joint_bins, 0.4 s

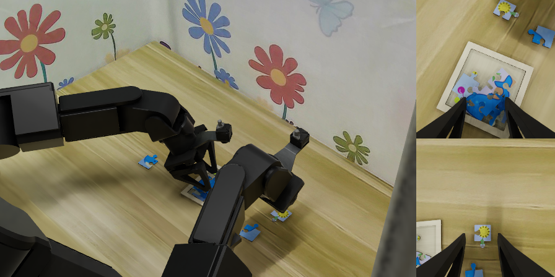R joints -36 14 33 -74 -29 -24 64, 588 -156 64, 56 8 -82, 6 -100 -5, 40. L joints 42 -8 -43 61 33 -27 -58, 540 -8 32, 28 -45 -85, -85 -53 0, 48. Camera -126 -697 987, 52 54 -66, 72 -69 0

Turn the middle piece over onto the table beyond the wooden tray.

128 128 128 128 128 128 128 103 128 128 128 127 127 128 130 126
